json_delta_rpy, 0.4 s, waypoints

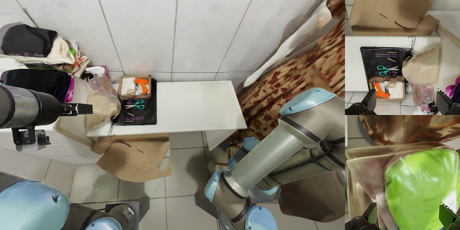R 272 -514 -121, -8 -45 -89, -15 -88 45, 88. L 374 329 411, 46 0 -89, 0 100 0, 87. Camera 144 48 798, 46 -6 -89, -6 -100 3

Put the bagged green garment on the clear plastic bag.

{"right": {"position": {"x": -0.6, "y": -0.7, "z": -51.2}, "rotation": {"roll": 0.5, "pitch": -0.1, "yaw": 0.2}}, "left": {"grip": 1.00}}
